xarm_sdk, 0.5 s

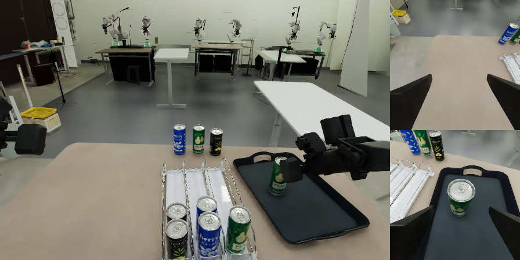R 445 -302 143, 70 25 -67, 34 -94 0, 86. L 348 412 273, 76 1 -65, 1 -100 0, 86. Camera -91 12 552, 88 -1 -47, 0 -100 2
right.set_servo_cartesian([445.3, -301.9, 142.7, 179.7, -48.2, 20.3])
right.set_gripper_position(850)
left.set_servo_cartesian([347.8, 412.2, 273.0, 179.6, -49.7, 1.1])
left.set_gripper_position(850)

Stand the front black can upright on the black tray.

right.set_servo_cartesian([445.0, -301.7, 142.5, 179.8, -48.1, 20.3])
left.set_servo_cartesian([351.4, 388.9, 265.4, 178.1, -48.2, 0.1])
